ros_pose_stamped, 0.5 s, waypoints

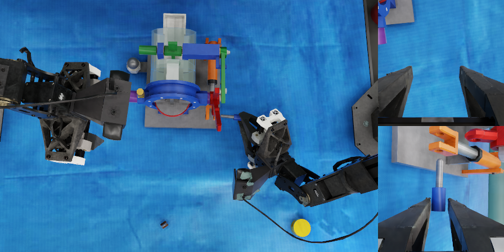R 8 -132 53, 73 52 -45, 51 3 86, 12. L -39 132 192, -5 -33 -94, -99 10 2, 39. Camera -168 -2 809, 21 -2 -98, 1 -100 2
right_pose: {position: {x: 0.0084, y: -0.1320, z: 0.0526}, orientation: {x: 0.491, y: 0.694, z: 0.496, w: 0.175}}
right_gripper: {position: 0.0120}
left_pose: {position: {x: -0.0386, y: 0.1321, z: 0.1923}, orientation: {x: 0.661, y: -0.731, z: 0.108, w: 0.131}}
left_gripper: {position: 0.0389}

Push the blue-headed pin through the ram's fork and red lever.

right_pose: {position: {x: 0.0087, y: -0.1254, z: 0.0514}, orientation: {x: 0.491, y: 0.693, z: 0.497, w: 0.176}}
right_gripper: {position: 0.0000}
left_pose: {position: {x: -0.0385, y: 0.1320, z: 0.1926}, orientation: {x: 0.661, y: -0.731, z: 0.108, w: 0.131}}
